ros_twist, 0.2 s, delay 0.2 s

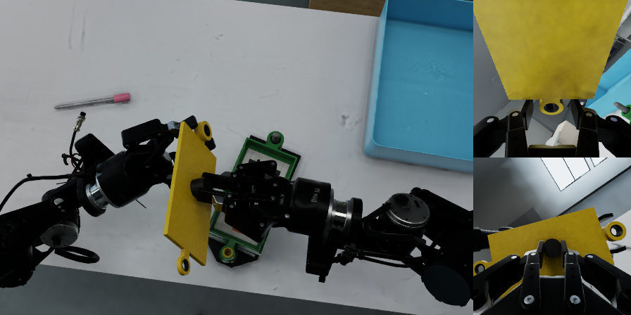R 312 53 308, 8 100 -2, 82 -8 -57, 27. L 399 78 266, 52 -81 29, -28 -48 -83, 52. Camera 174 -2 1019, 25 3 -97, 11 -99 0

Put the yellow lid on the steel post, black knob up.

right_twist: {linear: {x: 0.010, y: -0.017, z: -0.036}, angular: {x: -0.32, y: -0.07, z: -0.08}}
right_gripper: {position: 0.000}
left_twist: {linear: {x: 0.018, y: 0.053, z: -0.048}, angular: {x: 0.22, y: 0.30, z: 0.06}}
left_gripper: {position: 0.052}
